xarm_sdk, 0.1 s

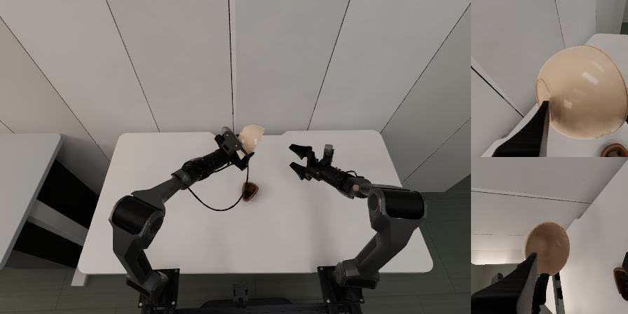R 400 -181 228, 72 67 -19, -10 -17 -98, 99. L 435 2 258, 64 -66 -40, -76 -62 -21, 82. Camera -95 30 996, 55 0 -84, -2 -100 -2
right.set_servo_cartesian([400.4, -181.3, 228.0, -101.0, -2.9, -46.6])
right.set_gripper_position(846)
left.set_servo_cartesian([434.5, 2.3, 257.9, -152.0, -63.3, -76.4])
left.set_gripper_position(697)

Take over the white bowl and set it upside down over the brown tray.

right.set_servo_cartesian([391.9, -188.8, 220.5, -103.1, -2.4, -47.4])
right.set_gripper_position(849)
left.set_servo_cartesian([419.6, 1.1, 244.1, -138.7, -57.1, -91.9])
left.set_gripper_position(344)
